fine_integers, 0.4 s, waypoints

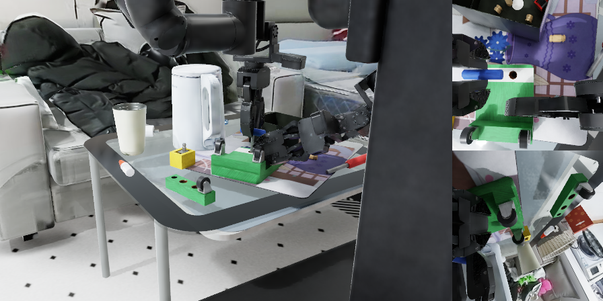R 237 1 48, 70 60 -39, 54 -9 84, 0. L 312 -32 79, 0 0 -100, -50 87 0, 17. Camera -527 573 387, 80 -50 -33, -53 -85 0
23710,56,4802,14734,19417,15765,0,31208,-3248,7901,8059,-30321,-23,1694

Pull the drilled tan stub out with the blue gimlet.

23537,-201,4219,14819,19502,15583,0,31301,-3175,7939,-3633,-31248,-82,0
